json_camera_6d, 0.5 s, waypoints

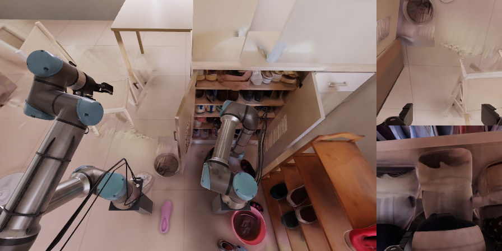R 293 -65 1407, 11 -64 76, -99 -10 6, 87. L -408 -154 758, 1 7 100, -100 3 0, 87. Camera 1244, 1 -56 -83
{"right": {"position": [0.293, -0.065, 1.407], "rotation": [-0.042, 0.761, 0.647, -0.993, -0.103, 0.057], "gripper": 0.087}, "left": {"position": [-0.408, -0.154, 0.758], "rotation": [0.034, 0.997, -0.069, -0.999, 0.035, 0.004], "gripper": 0.087}}

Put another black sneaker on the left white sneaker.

{"right": {"position": [0.283, 0.020, 1.325], "rotation": [-0.051, 0.798, 0.600, -0.992, -0.110, 0.062], "gripper": 0.088}, "left": {"position": [-0.408, -0.154, 0.758], "rotation": [0.034, 0.997, -0.069, -0.999, 0.035, 0.004], "gripper": 0.087}}
